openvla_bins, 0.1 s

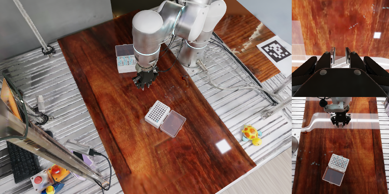R -4 -54 1012, -2 44 90, 86 -44 24, 23. Camera 1001, 2 -45 -89

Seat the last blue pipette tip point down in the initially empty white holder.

135 146 119 128 123 121 60
